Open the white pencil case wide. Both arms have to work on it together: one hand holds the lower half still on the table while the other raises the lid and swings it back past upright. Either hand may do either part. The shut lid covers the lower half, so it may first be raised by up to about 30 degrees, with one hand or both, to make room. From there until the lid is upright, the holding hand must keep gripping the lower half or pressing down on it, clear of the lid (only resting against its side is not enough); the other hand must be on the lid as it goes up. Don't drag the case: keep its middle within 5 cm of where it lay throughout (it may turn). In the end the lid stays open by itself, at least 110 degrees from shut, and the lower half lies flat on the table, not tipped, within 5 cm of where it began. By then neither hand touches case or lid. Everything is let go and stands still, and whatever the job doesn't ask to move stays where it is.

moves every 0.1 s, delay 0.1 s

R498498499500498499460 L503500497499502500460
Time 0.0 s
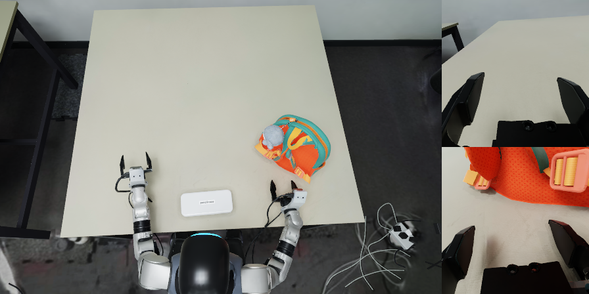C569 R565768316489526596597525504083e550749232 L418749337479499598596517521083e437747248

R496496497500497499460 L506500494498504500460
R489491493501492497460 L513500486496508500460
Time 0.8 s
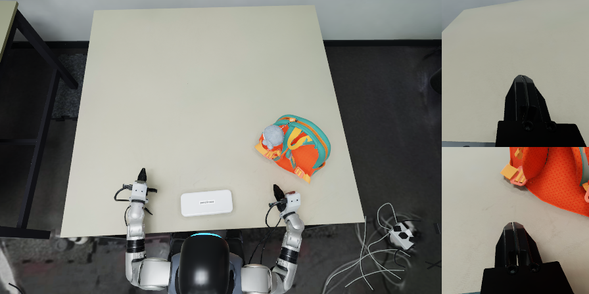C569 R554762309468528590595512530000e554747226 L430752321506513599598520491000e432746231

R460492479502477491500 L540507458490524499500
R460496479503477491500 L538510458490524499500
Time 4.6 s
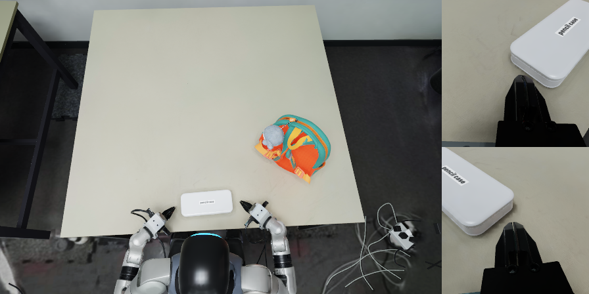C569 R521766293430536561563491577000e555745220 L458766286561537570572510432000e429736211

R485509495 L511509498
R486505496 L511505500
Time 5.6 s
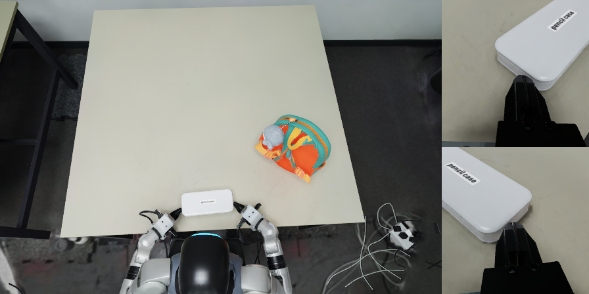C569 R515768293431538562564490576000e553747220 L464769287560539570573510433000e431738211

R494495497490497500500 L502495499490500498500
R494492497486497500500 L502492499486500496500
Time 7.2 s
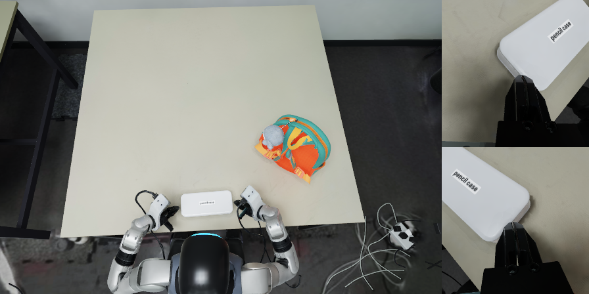C569 R516763292431562537561523575000e559742237 L462763286562562548573476436000e423737223

R505503496503499502500 L513502482517496501500e516492453
R505504496504499502500 L520500484521496501500e521490454
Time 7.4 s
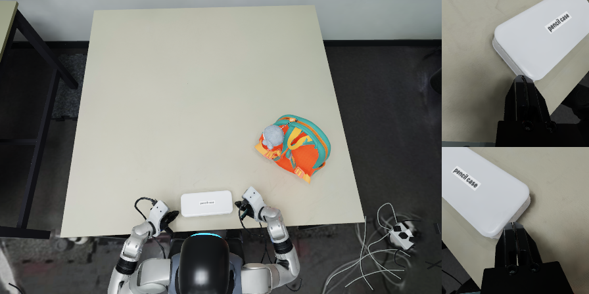C569 R517764291430561537560524576000e559742235 L463765281560559554575481437000e425735215

R504504496504499502500 L529500487522497501500
R503503497504499501500 L533500490522497501500
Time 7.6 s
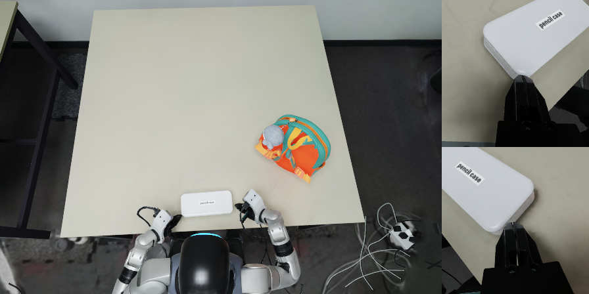C569 R517766289428559537559524577000e559742233 L467765278559551563577488437000e429734208

R501502498503499501500 L530500495517498501500
R501502499 L525502495511499501500
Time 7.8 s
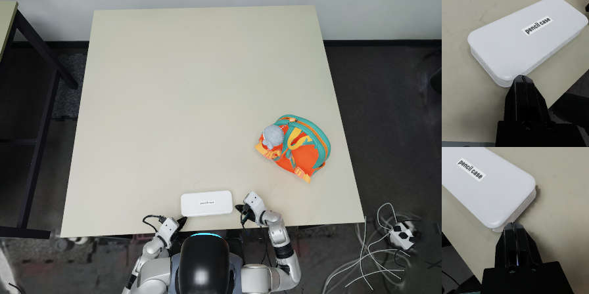C569 R517766288427558537558523578000e559742231 L472765277557543570578496438000e433735204

L516501497506500500500
L508501497
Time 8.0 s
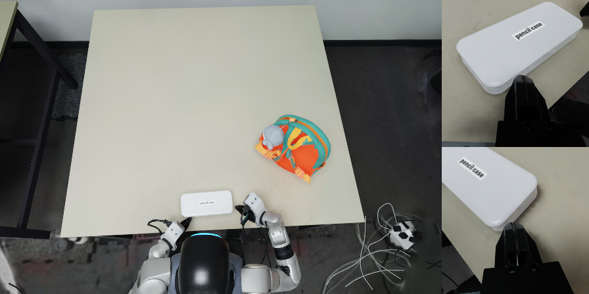C569 R517766288427558537558523578000e559742230 L475765277557541571578499438000e435735203

R501500502 L504501497
L503501497
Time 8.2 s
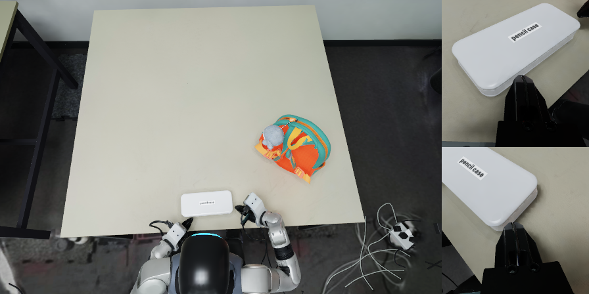C569 R517766288427557538558523578000e559743230 L476765277557539572578500438000e435735203

L502501497
L502501498
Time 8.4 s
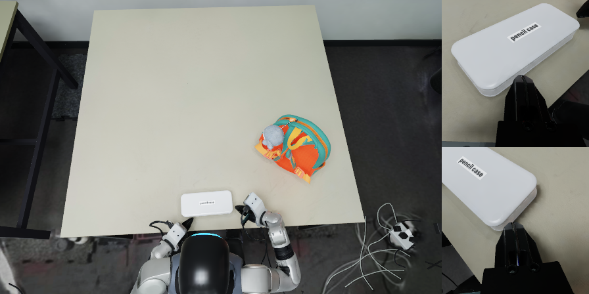C569 R517766288427557538558523578000e559743230 L476765277557539572578500438000e435735203

L502501498
L502501498
L502500498
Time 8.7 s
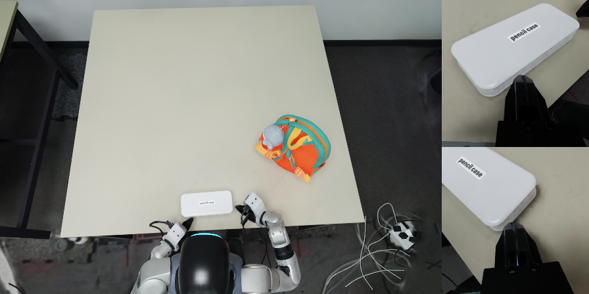C569 R517766289427558538558523578000e559743230 L476765277557539572578500438000e435735203

L502501498
L501501498
L501501498
L501500498
L501501498
L501500498
L501500498
L501500498
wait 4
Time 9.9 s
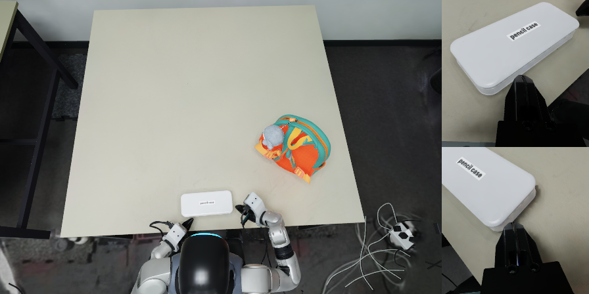C569 R517766289427558538558522578000e559743230 L476765276557540572578500438000e436735203

hold
hold
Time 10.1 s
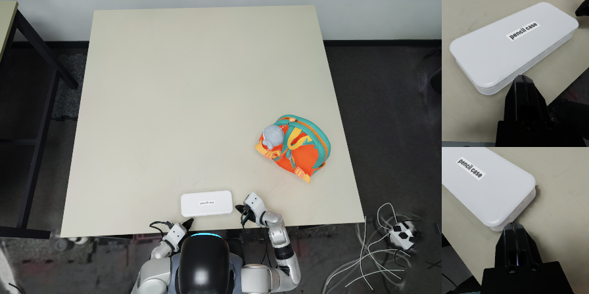C569 R517766289427558538558522578000e559743230 L476765276557540572578499438000e436735203

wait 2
R501498500503500500500 L494495502
R502497501505500500500 L488489504501501501500
R504495502510501501500 L476483507502502502500
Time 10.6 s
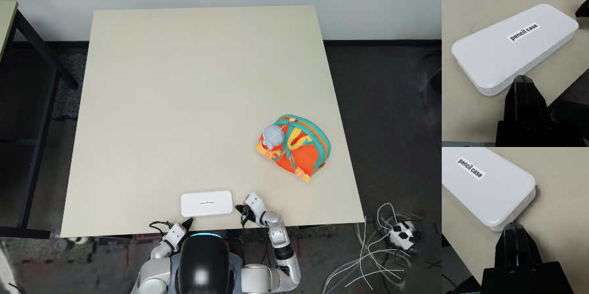C569 R517766289427557539558521578000e559743229 L474764277557539572578501438000e434734203

R506492504515501501500 L468480509502503502500
R507491505518502501500 L464483512503503502500
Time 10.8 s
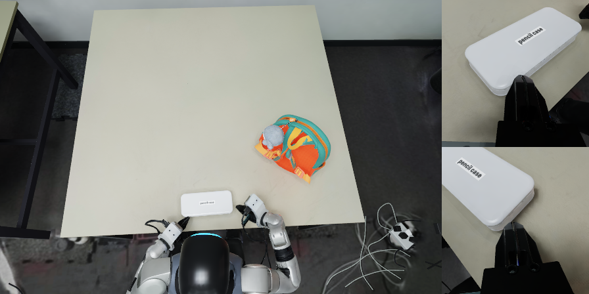C569 R518766289427554543559516579000e559743227 L469761278558539571577503436000e432733204

R508490507520502501500 L463488515503502502500
R508492507520502501500 L467500516504502502500
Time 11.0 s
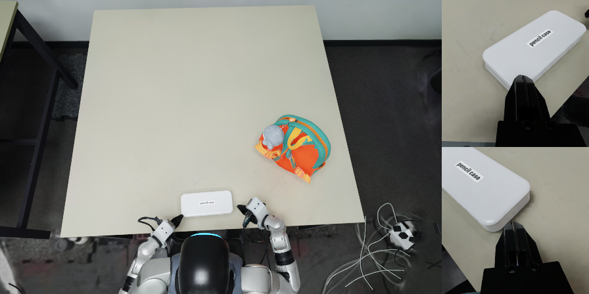C569 R519764290428548550560508580000e558743223 L464758281559539570575505434000e429731205

R509495507519502500500 L471508515504502503500
R506496504515501500500 L478512512503501502500
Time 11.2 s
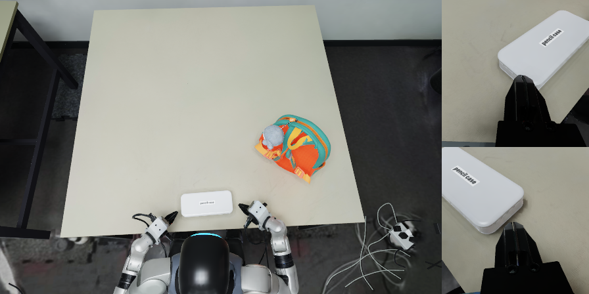C569 R521763291428542556561499579000e556744221 L460759283560538570574508433000e428732207

R505498503511501500500 L484512509502501502500
R503498501506500500500 L489507505
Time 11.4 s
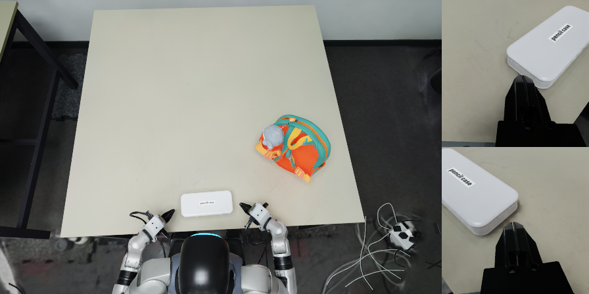C569 R521763292429538559561493579000e555745220 L457762285561537570573508432000e427733209

R502499500 L493503503
L496500502
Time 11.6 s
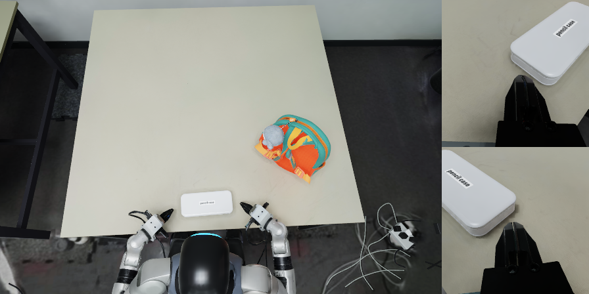C569 R522763292429536560561491578000e555745219 L457762285561537570573508432000e427734209

L496500502
R501501499 L496500502
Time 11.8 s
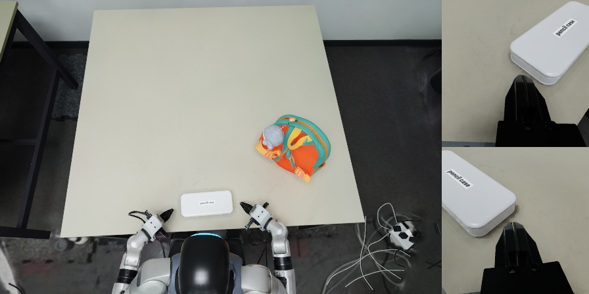C569 R522763292429536560561491578000e555745219 L457762285561537570573508432000e427734209

L496500503
L496500503
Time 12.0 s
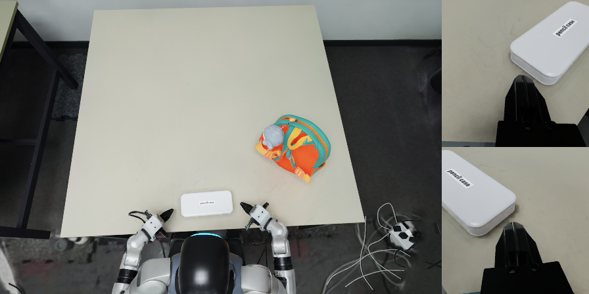C569 R522763292429536560561491578000e555745219 L457763285561537570573508432000e427734209

L496500502
L496499502
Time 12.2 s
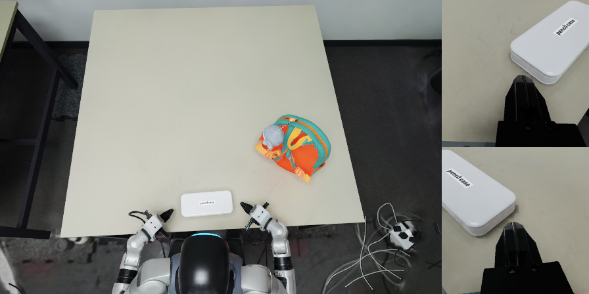C569 R522763292429536560561491578000e555745219 L457763285561537570573508432000e427734209

L496499502
L496499503
L496499503
L496499503
L496499502
L496499502
L496499502
L496499503
L496499503
L496499503
L496499503
L496499502
L496499502
L496499503
L496499503
L496499503
R497508499 L499506503
R494516499 L502513503
R489518497 L507514503
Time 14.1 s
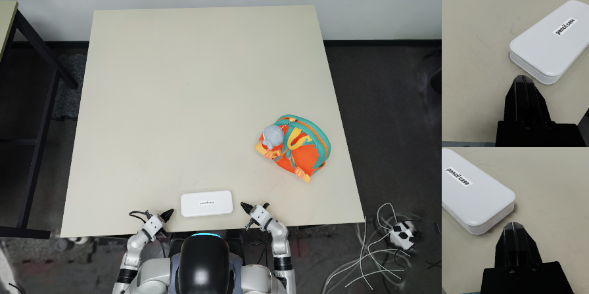C569 R522764292429536560562490578000e555745219 L457764285561537570573508432000e428734209

R485515497 L509512503
R484508497 L509507503
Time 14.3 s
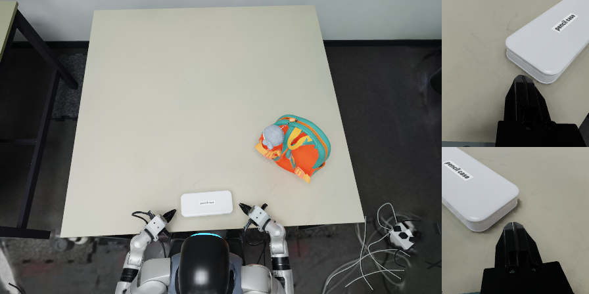C569 R520767291429536560562490578000e553746219 L460767285562537570572508432000e429736210

R485505497 L508504503
R486502497 L507501503
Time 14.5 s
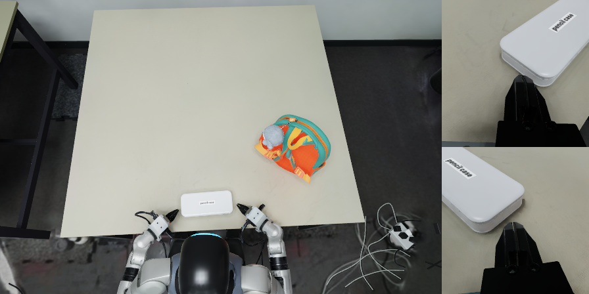C569 R518768291429537560562490578000e552747219 L462768285561537570572508432000e430737210

R486501497 L507500503
R487501497 L505500503
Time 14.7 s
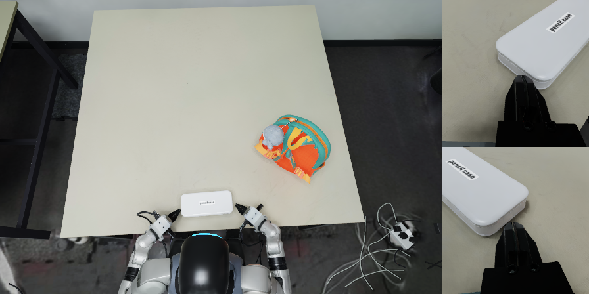C569 R517768291429537560562490578000e552747218 L463768285561537570572508432000e430737210

R488501497 L504500503
R491501498 L502499502
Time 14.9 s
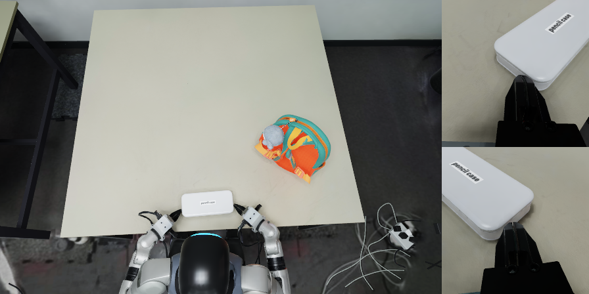C569 R516768291430537561562490578000e551747218 L464768285561538570573508432000e431738210

R493500498 L501499502
R493498498497499501500 L500497502498500500500
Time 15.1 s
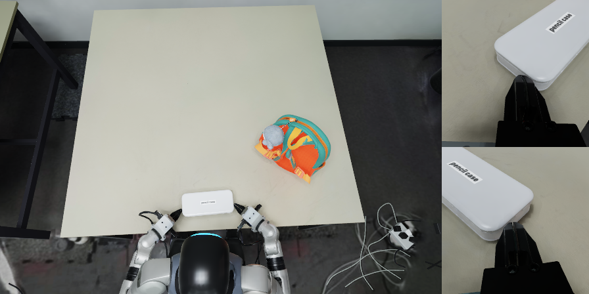C569 R516768291431537562563489577000e551747218 L464768286560538570573509432000e431738210

R493497498494499501500 L499496502496500500500
R493494498490498500500 L499494502491500499500
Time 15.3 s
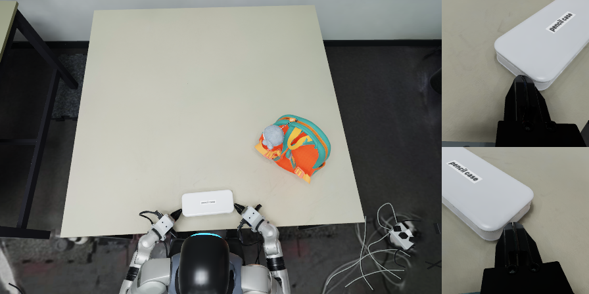C569 R516769291431539561563490577000e551747219 L464768285560540570573508432000e430738211

R493491497486498500500 L499491502487500498500
R493490497482498500500 L499489503483500497500
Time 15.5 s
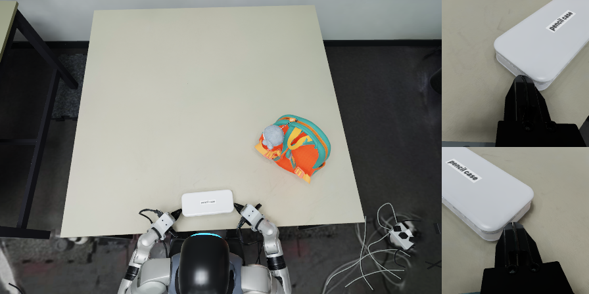C569 R515768292432545558563496578000e553747221 L464767286560545566573503432000e428737213

R493489498480499501500 L500488502481500497500
R494489498480499501500 L501488502481500496500
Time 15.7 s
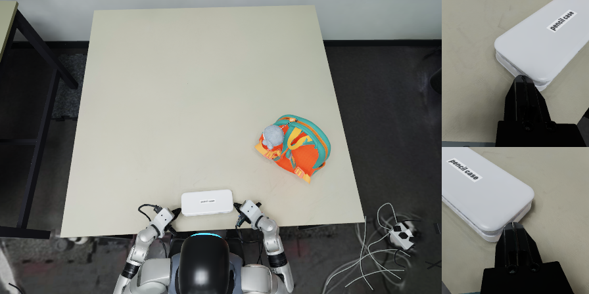C569 R515766292432552553563504577000e555746226 L464765287560552561573495432000e426737216

R494490497480499501500 L501489501481500496500
R495492497483498501500 L500491500483500497500
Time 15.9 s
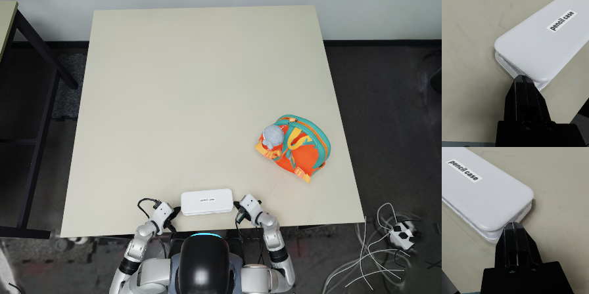C569 R515764293433558547564512576000e556745232 L464763288560558556574487434000e424737222

R494493496485498501500 L500493500486500497500
R495496496490498502500 L501495499491500498500
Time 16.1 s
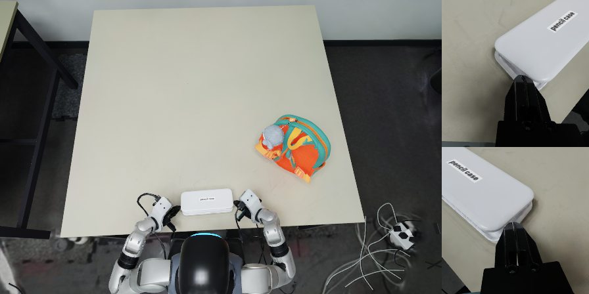C569 R515763293433562542564518575000e556745236 L464762288560562551574481435000e423738226

R495498496495498503500 L501497499496500498500
R495498497498498503500 L501497500e496496502
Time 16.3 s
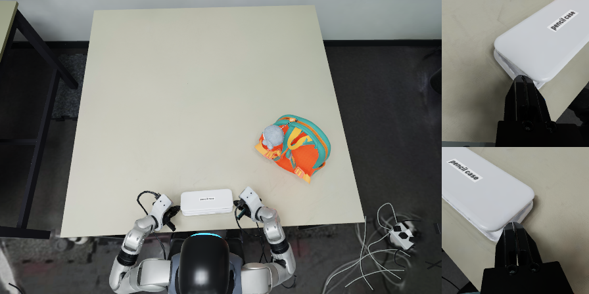C569 R515763292433563540564521574000e556744238 L464762287560564549574479436000e423738227

R496497499 L500496502e496496501
R496497499 L501496503
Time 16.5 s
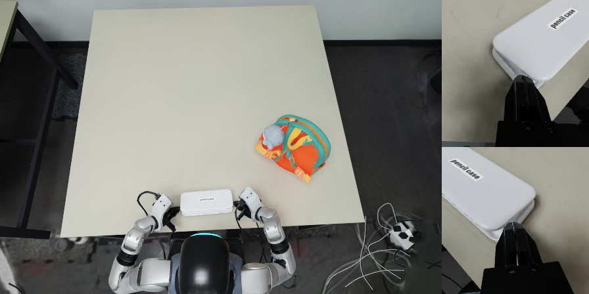C569 R515763292433563539563522574000e556744238 L464762287560564548574479436000e423737227

R496497500 L500496503
R496497500 L500496503
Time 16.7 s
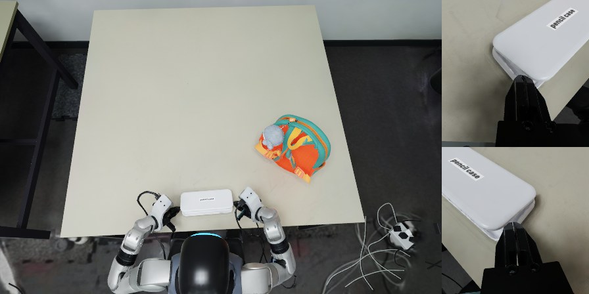C569 R515763292433563539563522574000e556744238 L464762287560564548574478436000e422737227

R496497500 L500496503
R496497500 L500496503
R496497500 L500496503
R496497500 L500496503
R496497500 L500496503
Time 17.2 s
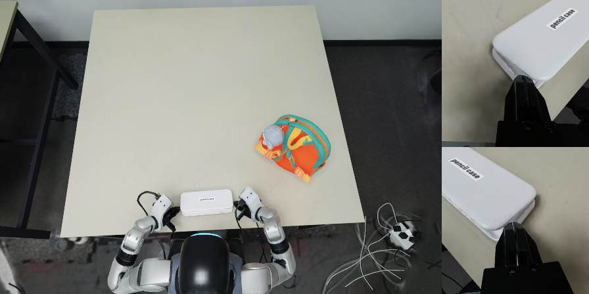C569 R515763292432563539563522574000e556744238 L464762287560564548574478436000e422737227

R497498500 L500496503
R498498499 L501497502
